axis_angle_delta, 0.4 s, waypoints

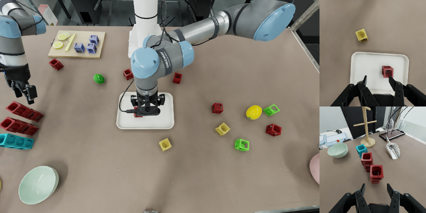R 490 -567 124, 49 -29 -82, -51 -86 0, 72. L 544 0 118, -1 1 -100, 1 -100 -1, 72. Camera 804 10 700, -41 7 -91, 5 100 5

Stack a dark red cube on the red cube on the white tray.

right position: 0.0 0.0 0.0; rotation: -0.50 0.82 -0.27 0.1; gripper: 7.1
left position: 9.5 19.5 -3.6; rotation: 0.10 -0.03 0.99 17.3; gripper: 7.2
